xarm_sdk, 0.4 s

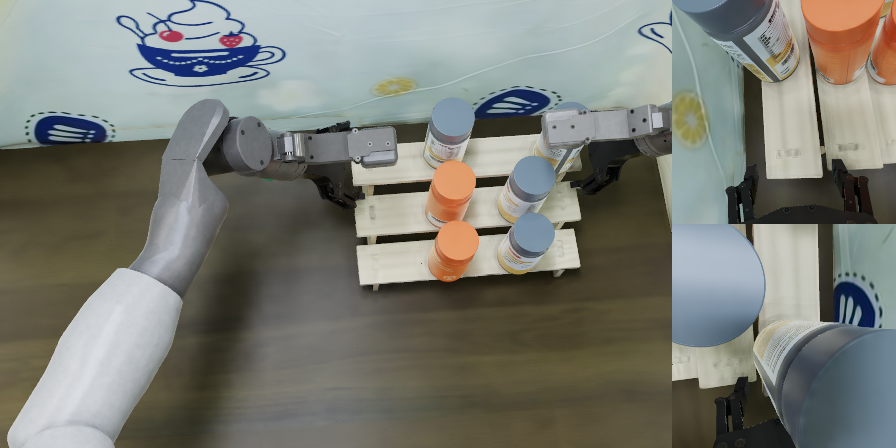R 582 -299 119, 24 34 -91, 97 0 25, 72. L 584 -7 124, 21 -57 -79, -97 0 -26, 72. Camera 134 50 1177, 33 -2 -94, -7 -100 0
right.set_servo_cartesian([581.7, -299.3, 119.3, 164.4, -19.4, 95.4])
right.set_gripper_position(843)
left.set_servo_cartesian([583.7, -6.9, 124.5, -161.8, -33.6, -100.4])
left.set_gripper_position(841)

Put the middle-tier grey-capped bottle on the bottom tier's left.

right.set_servo_cartesian([570.0, -316.4, 164.7, 161.8, -23.5, 88.1])
right.set_gripper_position(846)
left.set_servo_cartesian([573.7, 17.8, 156.6, -161.9, -33.9, -99.9])
left.set_gripper_position(848)
